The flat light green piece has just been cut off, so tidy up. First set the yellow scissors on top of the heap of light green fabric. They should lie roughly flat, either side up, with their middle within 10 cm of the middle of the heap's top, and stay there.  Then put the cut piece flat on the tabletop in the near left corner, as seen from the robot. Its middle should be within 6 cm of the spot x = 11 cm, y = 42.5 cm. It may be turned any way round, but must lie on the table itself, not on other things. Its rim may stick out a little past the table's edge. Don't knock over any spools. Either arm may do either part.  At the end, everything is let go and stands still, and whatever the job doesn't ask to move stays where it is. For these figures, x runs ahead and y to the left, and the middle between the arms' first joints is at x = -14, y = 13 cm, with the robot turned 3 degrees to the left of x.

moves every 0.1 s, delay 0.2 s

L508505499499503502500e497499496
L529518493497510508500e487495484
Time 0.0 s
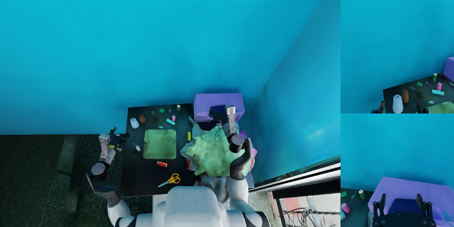C564 R563742377481527594598499519071e582767248 L426744343520529594598502478071e440768221

L557538481493521515500e475488469
L581560463489531518500e465480459
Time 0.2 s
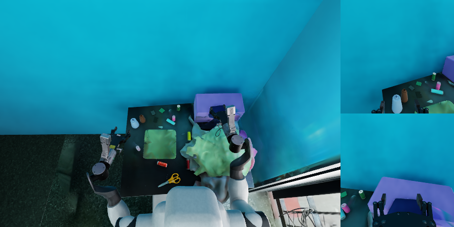C564 R563742377481527594598499519071e582767248 L429746342523530593597504475071e438768219

L596577439486538517500e460471455
L600585411483541513500e460464456
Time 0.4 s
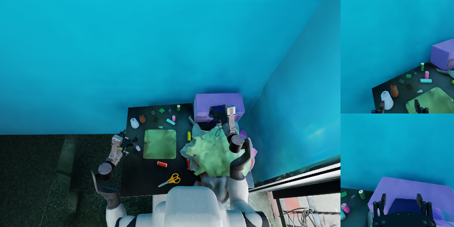C564 R563742377481527594598499519071e582767248 L443754338535538586590514458071e433765212

L592580389482541508500e462460462
L576564381482538504500e466460471
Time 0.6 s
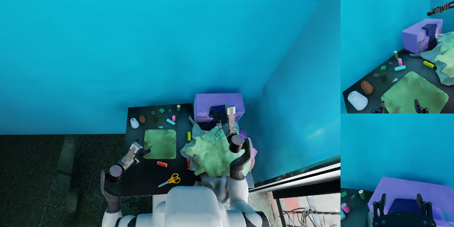C564 R563742377481527594598499519071e582767248 L463770325552551569572518433071e425759204

L555544394484530501500e474467481
L531523430490518499500e484478489
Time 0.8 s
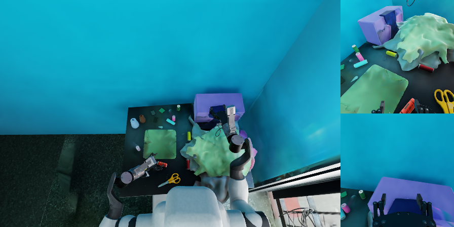C564 R563742377481527594598499519071e582767248 L482785302566560545549511414071e418751196

L511508470496507499500e493490495
L502502492
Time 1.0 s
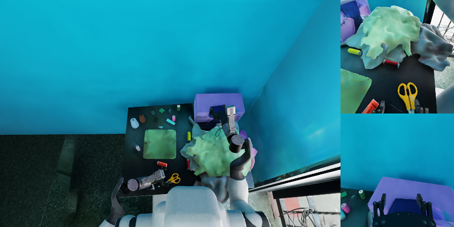C564 R563742377481527594598499519071e582767248 L492792283572564526532502405071e413745193

hold
hold
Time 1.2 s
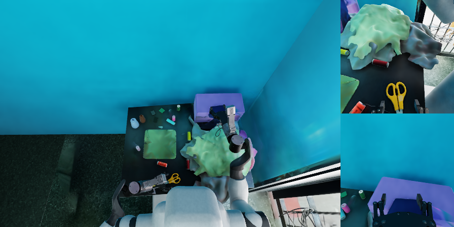C564 R563742377481527594598499519071e582767248 L493794279574564522529500404071e412744192

hold
L501502501500501500476
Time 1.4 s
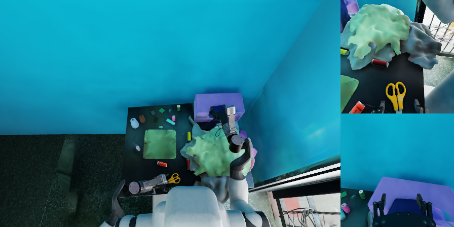C564 R563742377481527594598499519071e582767248 L493794279574564522529500404071e412743192

L502504502500501500476
L502505502500501500485
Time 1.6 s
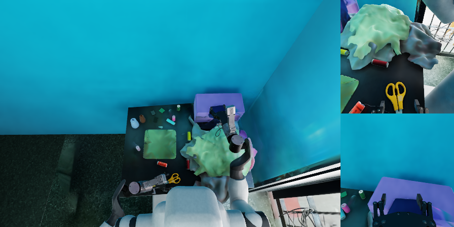C564 R563742377481527594598499519071e582767248 L493794279574564522529500404066e412744192

L502506502
L502506502
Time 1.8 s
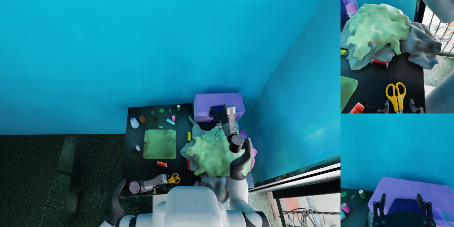C564 R563742377481527594598499519071e582767248 L494795279574564522528500404049e412744193

L501505502
L500505502
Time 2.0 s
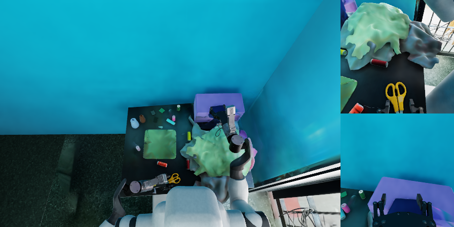C564 R563742377481527594598499519071e582767248 L494796279574564521527500404047e412745194

L500507502
L501506501
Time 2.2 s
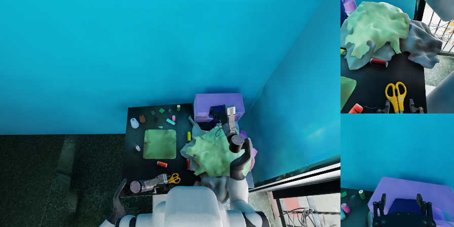C564 R563742377481527594598499519071e582767248 L494797279574564521527500404047e412745194

L500506501
L500506501
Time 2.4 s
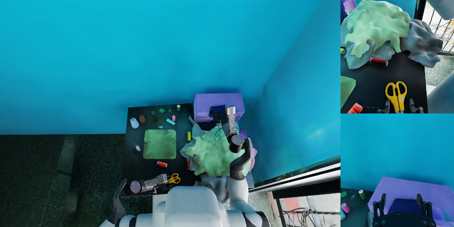C564 R563742377481527594598499519071e582767248 L494798279574564521527500404047e412745194

L500506501
L500506501
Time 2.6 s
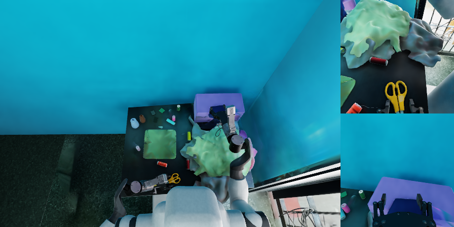C564 R563742377481527594598499519071e582767248 L494799279574564521527500404047e413746194

L500507501
L500500500
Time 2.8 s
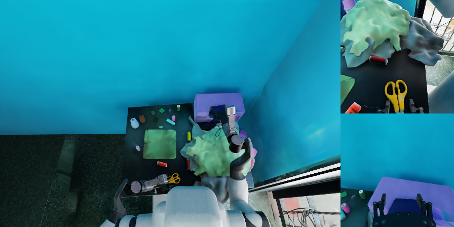C564 R563742377481527594598499519071e582767248 L494800279574564521527500404047e413746194

L500500500500500500500
hold
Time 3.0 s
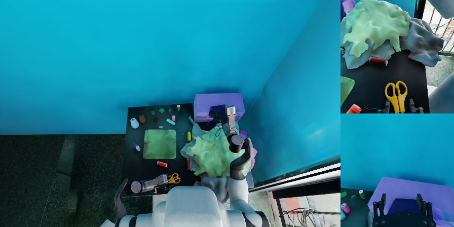C564 R563742377481527594598499519071e582767248 L495800280575563521527500404047e413746194

hold
hold
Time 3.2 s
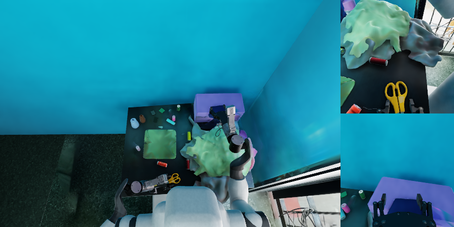C564 R563742377481527594598499519071e582767248 L495800280575563521527501404047e413746194

hold
R510498499500502500500 L500501500500500500462
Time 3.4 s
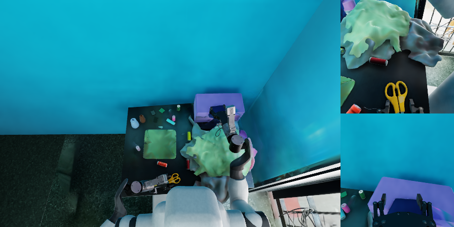C564 R563742377481527594598499519071e582767248 L495800280575563521527501404047e413746194

R519496497500504500500 L500501500500500500462
R534493495500507500500 L500500500500500500475
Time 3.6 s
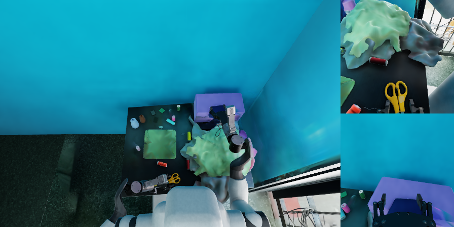C564 R564742377482527594598499519071e582767248 L495800280575563521527501404041e413746194

R543491494500509500500 L500500500500500500479
R548490493501510500500 L503492503500500500479
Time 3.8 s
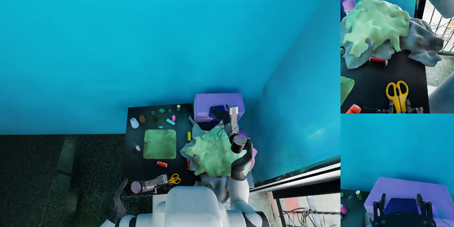C564 R568741376485527595599499516071e583767248 L495800280575563521527501404031e413746194

R548490493501510500500 L506484505500500500479
R548491493500510500500 L516469514
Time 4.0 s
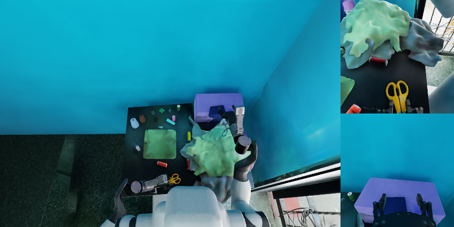C564 R577739375491527596600500509071e584767247 L495800280575563521527500404031e413746194

R547490493500509500500 L523458520
R547488493501509500500 L529455527502501497490
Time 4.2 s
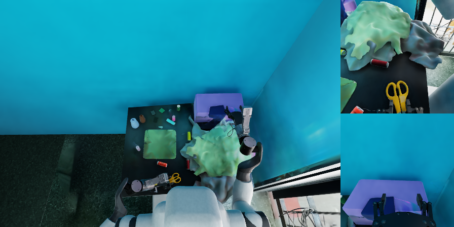C564 R587737374498527596600500502071e585767247 L496796281574564521527500404031e413748196

R548488493501510500500 L531458529502501496490
R547489493501510500500 L532460530502500496490
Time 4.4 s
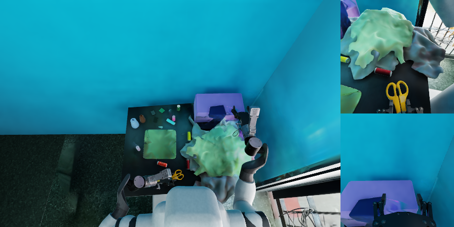C564 R597735373504527596600500496071e587766247 L501788286574564521528499404031e414752203

R548489494501510500500e514495503 L533461531503500496490
R538492495500508500500e514495503 L528466528503501497490
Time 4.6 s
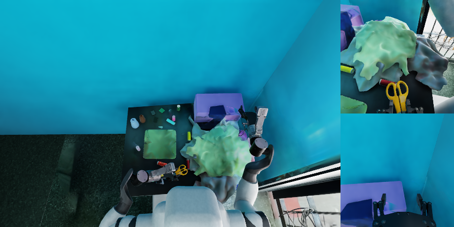C564 R606733371511526596599500489071e588766248 L507781291576562521528499404031e417757212

R529494496500506500500 L524471523
R514497498 L513483513
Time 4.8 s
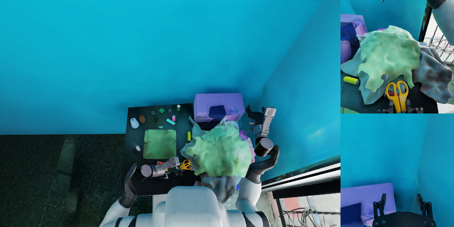C564 R615731370517526595598500482071e591765248 L513774297577560522528499404031e421761221

R506499499 L505492504
hold
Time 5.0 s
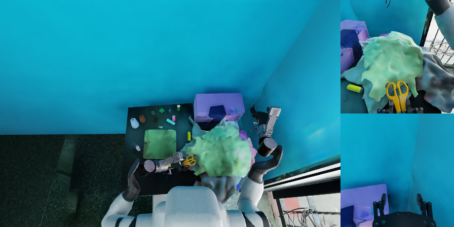C564 R620730370520526594598500479071e592764249 L517769302577559522527500404031e423762228

hold
hold
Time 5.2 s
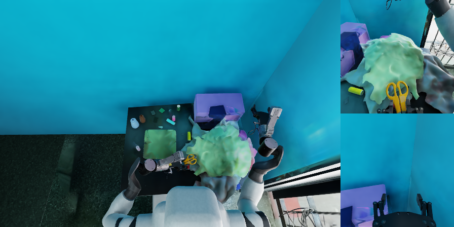C564 R621730370521526594598500478071e592764249 L517768302578559522527501404031e424762230

hold
L503498501500500499490e502501501
L511495503500501497490e503501507
L521491506500502494490e505501515
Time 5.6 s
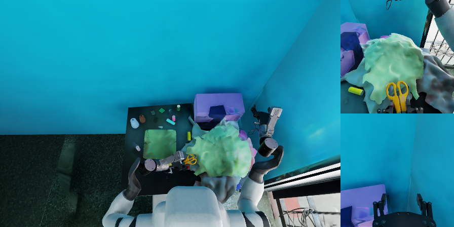C564 R621730370521526594598500478071e592764249 L518768302578559522527500404031e424762230

L529486509501504493490e507500523
L537482510501505492490e510499531
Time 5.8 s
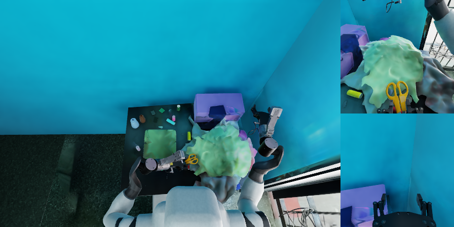C564 R621730370521526594598500478071e592764249 L521767303580556521526499404031e425763232

L544479511501505491490e512497537
L548478510501505492490e513493542
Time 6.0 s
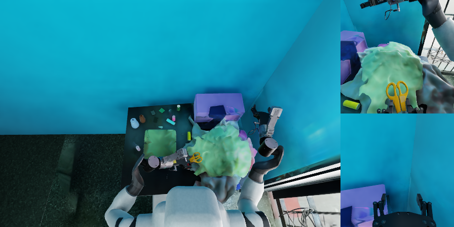C564 R621730370521526594598500478071e592764249 L527764305583552519523498403031e426763238

L550479509501505493490e515489546
L551480508500505495490e516484549
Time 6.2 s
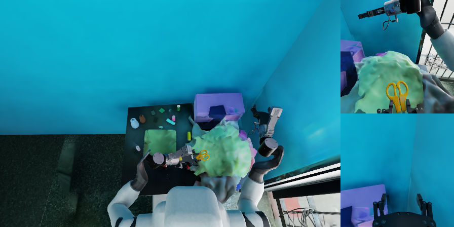C564 R621730370521526594598500478071e592764249 L537759307587546516520496402031e429762245

L550485508499504497490e518479550
L548490508499503500490e518474549
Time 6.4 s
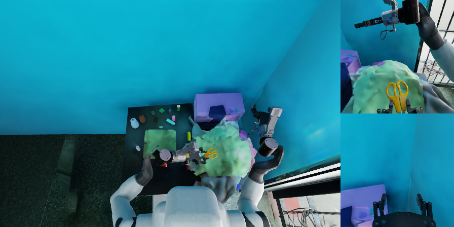C564 R621730370521526594598500478071e592764249 L547755309590541513516495401031e432759255

L543497509499502503490e518469548
L537502513500500505490e518465544
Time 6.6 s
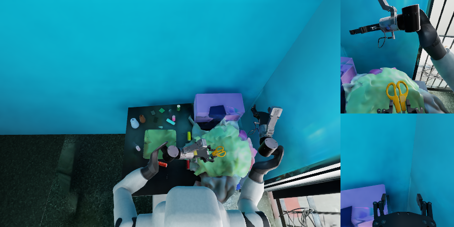C564 R621730370521526594598500478071e592764249 L558752310591540510514493401031e435755265

L530508517500497508490e517463540
L523512520501495510490e517462535
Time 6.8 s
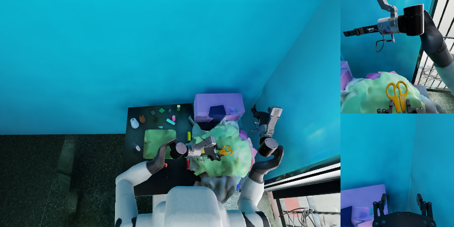C564 R621730370521526594598500478071e592764249 L566752312590542508513491401031e439749274

L516513524503494510490e515462529
L509513527503494510490e513464524
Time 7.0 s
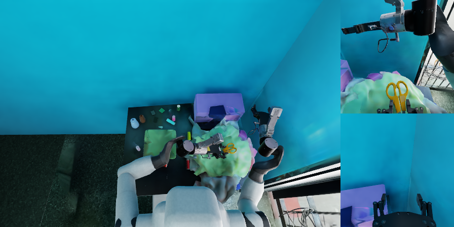C564 R621730370521526594598500478071e592764249 L572754316587547511517491402031e442741282

L503512527503493510490e512468519
L500509525504493508490e509473514
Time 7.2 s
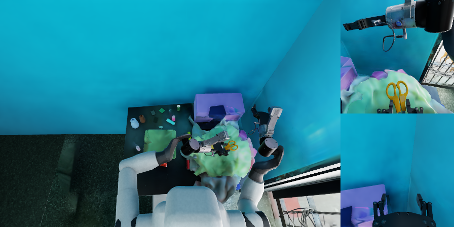C564 R621730370521526594598500478071e592764249 L575757320583553515522493403031e445734288

L499506520503495506490e507480509
L498504513502497503490e504488505
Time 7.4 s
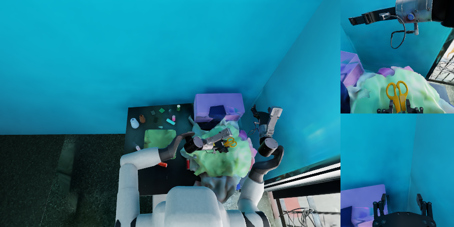C564 R621730370521526594598500478071e592764249 L575760326579559520527497404030e447728291

L499501506e501495502
hold
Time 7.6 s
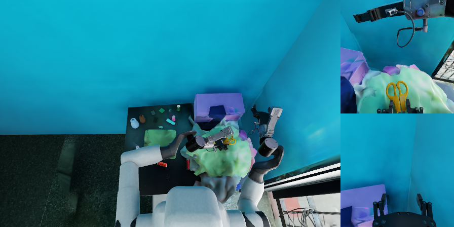C564 R621730370521526594598500478071e592764249 L575761329576561523530499405030e448724293

hold
hold
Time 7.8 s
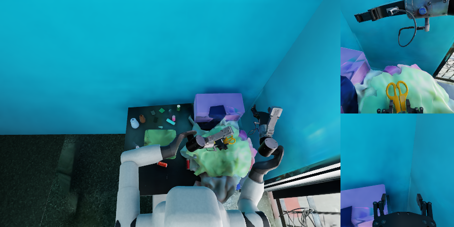C564 R621730370521526594598500478071e592764249 L575761330575561524530500405030e449723293

hold
L500502501
L500504501
L500506501
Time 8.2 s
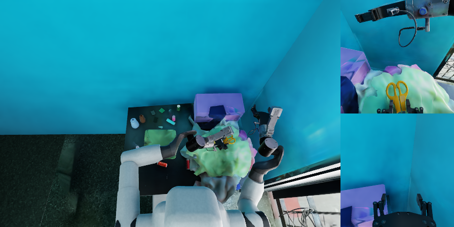C564 R621730370521526594598500478071e592764249 L575761330575561524530500405030e449723293

L500507500
L500507499
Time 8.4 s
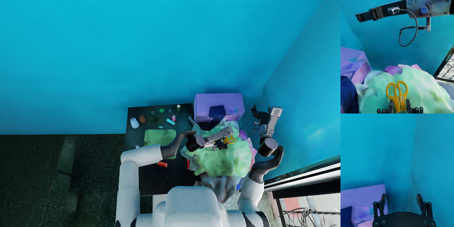C564 R621730370521526594598500478071e592764249 L575762330575561525531500405030e449723293

L500507499
L500507499
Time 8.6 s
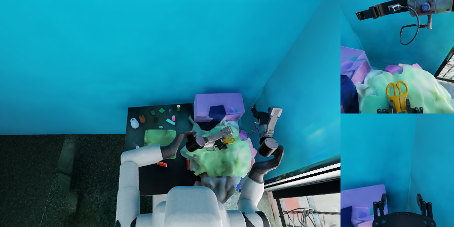C564 R621730370521526594598500478071e592764249 L575763330575561525531500405030e449724293

L500507499
L500507499
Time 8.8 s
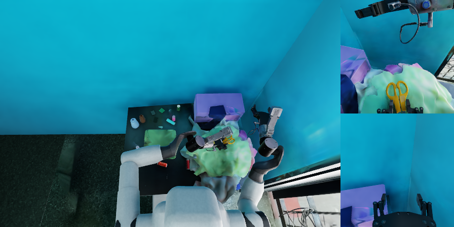C564 R621730370521526594598500478071e592764249 L575764330575561525531500405030e449724293

L500507499
L500508499
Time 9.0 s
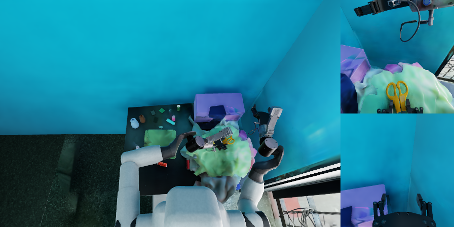C564 R621730370521526594598500478071e592764249 L575765330575561525531500405030e449725293

L500509498
L500500500
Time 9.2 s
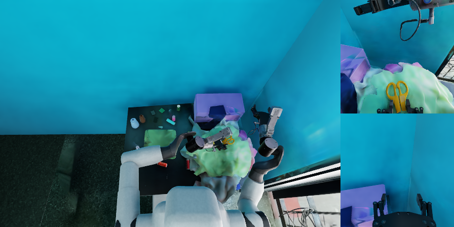C564 R621730370521526594598500478071e592764249 L575766331576561525531500405030e449725293

L500500500500500500490
hold
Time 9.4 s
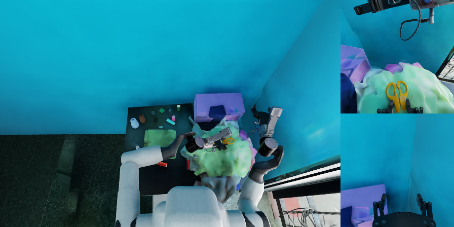C564 R621730370521526594598500478071e592764249 L575766331576560525531500405030e449725293

hold
L499502499
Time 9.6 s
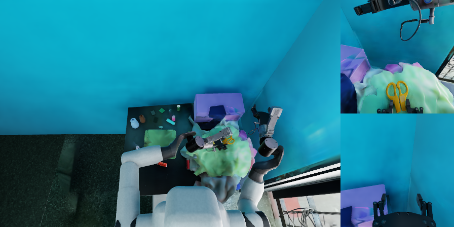C564 R621730370521526594598500478071e592764249 L575766331576560525531500405030e449725293

L499502499
L500501499500500500514
